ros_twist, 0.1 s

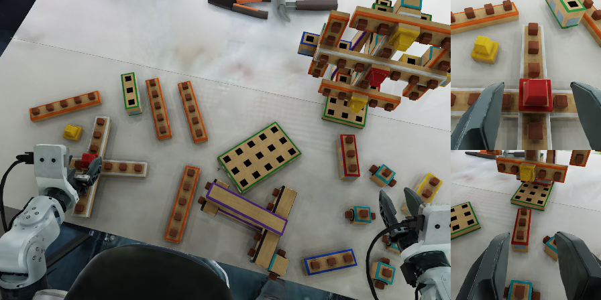R 296 -279 142, 90 29 -32, 30 -95 -1, 39. L 248 296 69, 84 13 -53, 17 -98 3, 56. Camera 90 -33 687, 37 9 -92, 24 -97 0

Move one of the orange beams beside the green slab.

right_twist: {linear: {x: 0.000, y: 0.000, z: 0.000}, angular: {x: 0.00, y: 0.00, z: 0.00}}
right_gripper: {position: 0.039}
left_twist: {linear: {x: 0.005, y: 0.000, z: 0.003}, angular: {x: 0.00, y: 0.00, z: 0.00}}
left_gripper: {position: 0.056}
